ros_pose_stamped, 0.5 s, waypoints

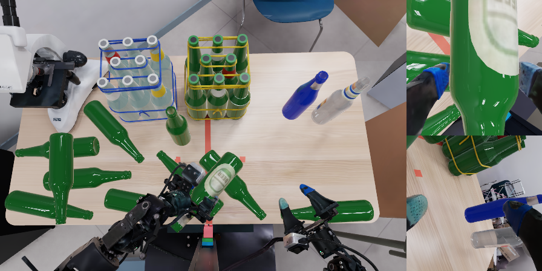R 169 -218 173, 86 47 -21, 39 -33 86, 85. L 181 5 134, 23 -58 -78, -58 -73 37, 66. Camera 155 -4 873, 25 2 -97, -1 -100 -2
right_pose: {position: {x: 0.1687, y: -0.2182, z: 0.1725}, orientation: {x: 0.549, y: 0.552, z: 0.601, w: 0.181}}
right_gripper: {position: 0.0852}
left_pose: {position: {x: 0.1814, y: 0.0048, z: 0.1337}, orientation: {x: 0.907, y: -0.260, z: 0.202, w: 0.263}}
left_gripper: {position: 0.0660}

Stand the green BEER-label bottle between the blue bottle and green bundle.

right_pose: {position: {x: 0.1686, y: -0.2182, z: 0.1726}, orientation: {x: 0.549, y: 0.552, z: 0.601, w: 0.181}}
right_gripper: {position: 0.0856}
left_pose: {position: {x: 0.1942, y: -0.0107, z: 0.1442}, orientation: {x: 0.909, y: -0.233, z: 0.190, w: 0.289}}
left_gripper: {position: 0.0254}
